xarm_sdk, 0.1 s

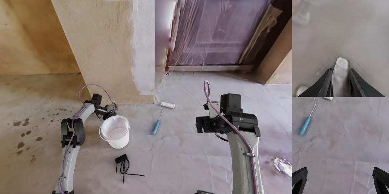R 280 -346 315, 52 2 -86, 3 -100 0, 90. L 567 180 14, 21 -64 -74, -95 -31 0, 23. Camera -74 -69 878, 69 1 -72, -1 -100 -2
right.set_servo_cartesian([279.7, -345.8, 314.7, -179.8, -31.1, 1.5])
right.set_gripper_position(850)
left.set_servo_cartesian([566.9, 180.2, 13.6, -179.7, -42.3, -72.3])
left.set_gripper_position(219)

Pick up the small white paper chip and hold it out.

left.set_servo_cartesian([562.9, 181.0, 11.5, -181.0, -41.8, -71.5])
left.set_gripper_position(165)
